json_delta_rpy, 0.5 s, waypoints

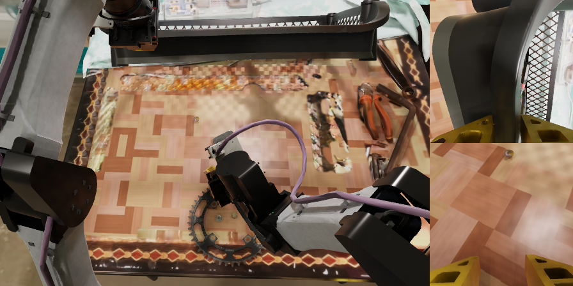R 305 20 41, 71 38 -59, 48 -88 1, 31. L 439 141 284, 43 0 -90, 90 -1 43, 15. Camera -1 -2 705, 48 5 -88, 2 -100 -4

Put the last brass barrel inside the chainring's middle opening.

{"right": {"position": {"x": 111.5, "y": 44.6, "z": -3.9}, "rotation": {"roll": 3.6, "pitch": -6.3, "yaw": 1.4}}, "left": {"position": {"x": 0.0, "y": 0.1, "z": -0.1}, "rotation": {"roll": -0.1, "pitch": 0.0, "yaw": 0.0}, "grip": 0.09}}
